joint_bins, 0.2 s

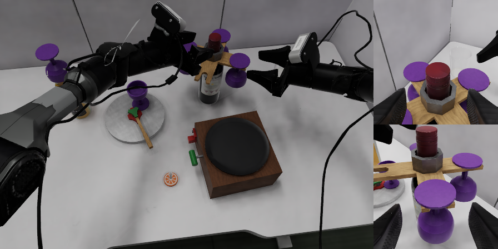R joints -12 113 -64 -88 -59 51, 458 -215 192, 56 78 -28, 81 -58 0, 62. L joints -30 123 -99 -86 28 99, 494 -78 235, 49 -80 -35, -85 -52 0, 56. Camera 17 1 694, 51 -5 -86, -10 -99 0

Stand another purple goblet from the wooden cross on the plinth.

128 128 128 128 128 128 164 128 128 128 128 128 129 146
